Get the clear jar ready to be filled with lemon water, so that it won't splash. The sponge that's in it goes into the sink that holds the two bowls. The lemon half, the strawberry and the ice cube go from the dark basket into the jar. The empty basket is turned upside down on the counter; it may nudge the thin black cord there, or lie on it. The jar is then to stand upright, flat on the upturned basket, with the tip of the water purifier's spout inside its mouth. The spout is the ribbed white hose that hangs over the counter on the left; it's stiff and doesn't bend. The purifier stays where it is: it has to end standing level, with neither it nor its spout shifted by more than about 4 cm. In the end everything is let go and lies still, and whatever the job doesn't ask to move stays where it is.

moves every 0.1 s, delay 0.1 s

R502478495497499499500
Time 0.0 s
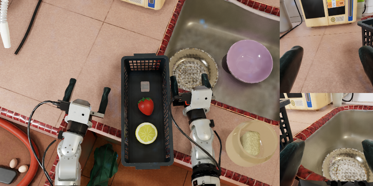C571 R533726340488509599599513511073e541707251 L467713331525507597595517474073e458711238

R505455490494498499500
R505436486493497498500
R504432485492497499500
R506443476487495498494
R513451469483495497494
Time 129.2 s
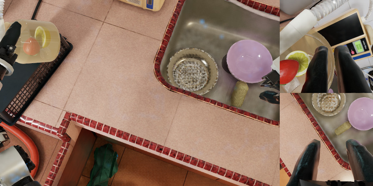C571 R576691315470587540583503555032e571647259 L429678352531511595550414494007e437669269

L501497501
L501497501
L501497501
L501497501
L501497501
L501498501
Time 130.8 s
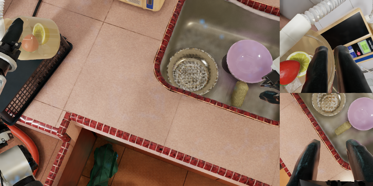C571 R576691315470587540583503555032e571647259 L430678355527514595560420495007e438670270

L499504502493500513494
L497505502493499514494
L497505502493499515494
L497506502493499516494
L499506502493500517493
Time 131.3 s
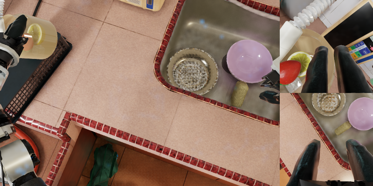C571 R576691315470587540583503555032e571647259 L430678356522527594575434501007e440665272

L501507502492500518494
L502509502492501520494
L502510501493502521494
L500512500492503522494
L499512498492503522494
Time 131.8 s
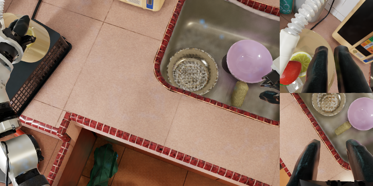C571 R576691315470587540583503555032e571647259 L430680357513542590591458506007e443661274

L497515497491503521494e505500503
L497514497492503521493
L497511498494502514493
L499508498495502510493
L500508499496501508493
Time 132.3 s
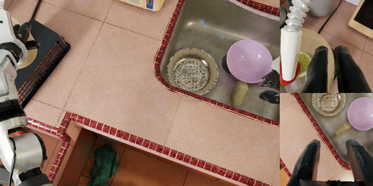C571 R576691315470587540583503555032e571647259 L428685356503553585599486506007e445662275

L498510498496500508493
L498509498496500506493
L498511498496500503493
L498513497496499501493
L498514497497499500494
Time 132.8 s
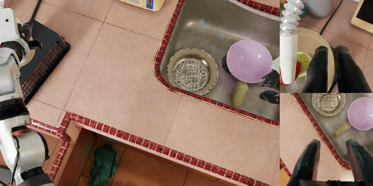C571 R576691315470587540583503555032e571647259 L428685357500554584600494504007e446662275

L499515496497500500494
L498515495496499499493
L498514495495499499493
L499515495495499498494
L499515495495499499494
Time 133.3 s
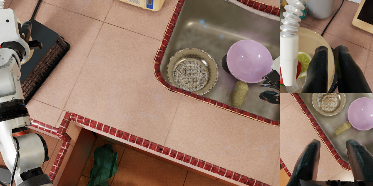C571 R576691315470587540583503555032e571647259 L428685358498552585600496505007e445663275

L500514495495500499494
L499514495495500498494
L499514495495500498494
L499514495495500499494
L500514495495500499494
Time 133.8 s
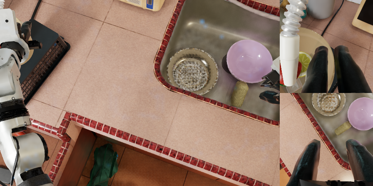C571 R576691315470587540583503555032e571647259 L428685358499552585600495505007e446662275

L500514495495500499494
L500514495495500499494
L500514495495500499494
L500514495495500499494
L499505497497499500494
L497496499499499501494
L498496498497499497494
L499497497497499493494
L502498497497501490494e506486502
L505498496499501491494
